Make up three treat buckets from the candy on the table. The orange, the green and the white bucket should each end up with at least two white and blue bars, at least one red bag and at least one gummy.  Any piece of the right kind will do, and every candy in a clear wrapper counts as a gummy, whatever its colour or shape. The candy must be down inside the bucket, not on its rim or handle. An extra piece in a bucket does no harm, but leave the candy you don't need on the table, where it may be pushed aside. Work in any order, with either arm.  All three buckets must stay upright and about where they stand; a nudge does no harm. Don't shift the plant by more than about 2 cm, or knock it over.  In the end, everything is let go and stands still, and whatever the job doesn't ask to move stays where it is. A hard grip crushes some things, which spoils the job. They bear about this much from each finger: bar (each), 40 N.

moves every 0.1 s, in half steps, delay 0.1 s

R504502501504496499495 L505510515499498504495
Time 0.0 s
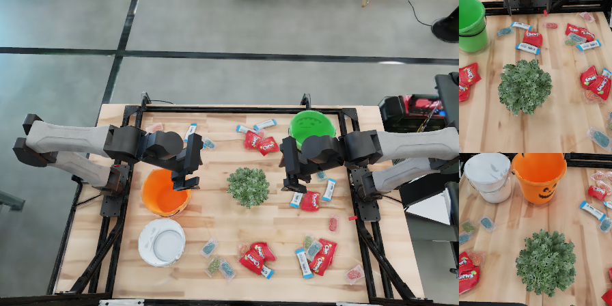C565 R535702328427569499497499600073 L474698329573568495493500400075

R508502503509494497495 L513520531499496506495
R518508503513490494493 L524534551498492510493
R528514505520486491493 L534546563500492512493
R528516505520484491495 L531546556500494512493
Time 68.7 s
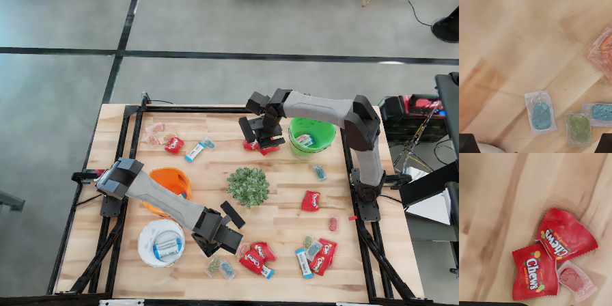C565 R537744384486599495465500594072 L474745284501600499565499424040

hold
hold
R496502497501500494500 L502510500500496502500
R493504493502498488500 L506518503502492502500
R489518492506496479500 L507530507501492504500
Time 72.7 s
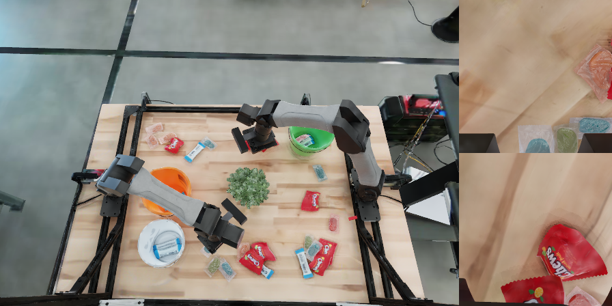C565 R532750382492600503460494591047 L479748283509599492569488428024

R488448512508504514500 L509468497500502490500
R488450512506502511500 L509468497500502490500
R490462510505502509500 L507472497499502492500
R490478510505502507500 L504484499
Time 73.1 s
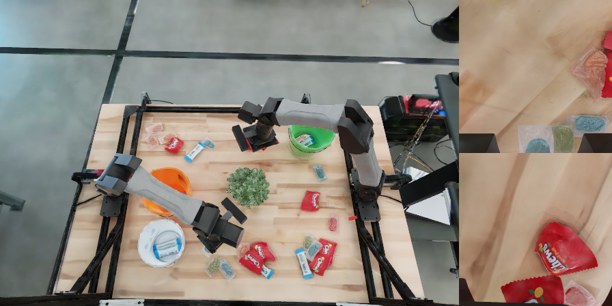C565 R532746383489599505461491592047 L480745283512599492568486428024

R493490507 L502494498
R495496503
R495498503
R495498503
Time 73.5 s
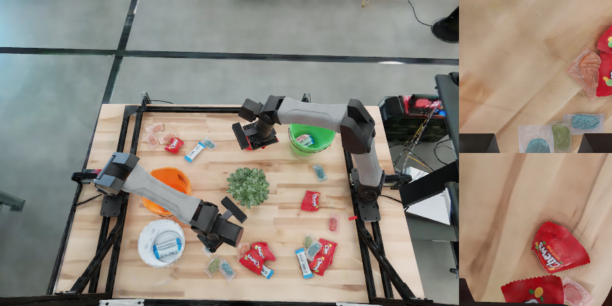C565 R531744383487599506462490592047 L480744284514599492568485428024

R496498501
hold
hold
hold
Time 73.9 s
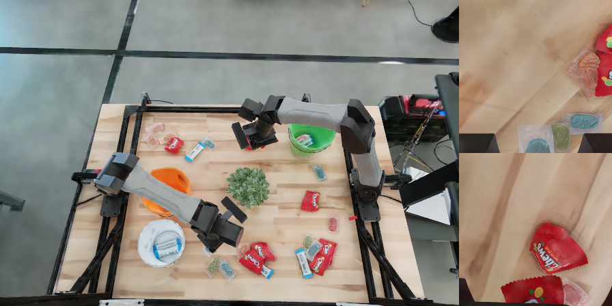C565 R531744384486599506462489592047 L481744283514599492568485428024

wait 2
R489478506501500504500 L509480495499502496500
R476456510504500511500 L518460491497502491500
R470422509503502515500 L515428486498510486500
R473402501501504516500 L505406485501516484500
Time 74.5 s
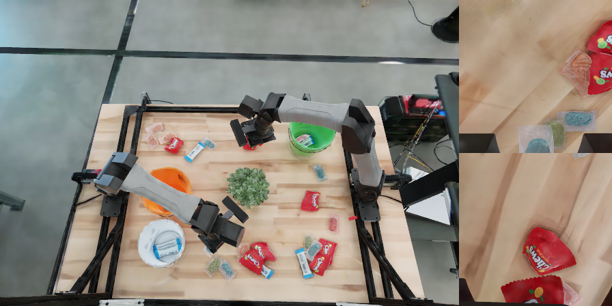C565 R528740385483598508463486592047 L482740283515598492567484428024

R495388495499508516500 L471394489505524485500
R512382488495508517500 L450394493508530487500
R544412481492508511500 L430426504511528494500
R560442482489506506500 L425460509514524498500
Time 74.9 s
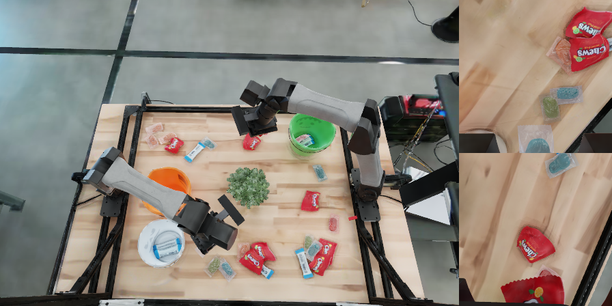C565 R528718385473596511468481593047 L475722281519598493556483419024

R577470479486504498500 L418488516516520503500
R567502477483502491500 L429510520515514507500
R571524478481500491500 L427524520517514507500
R579536479481500493500 L421532521517514505500
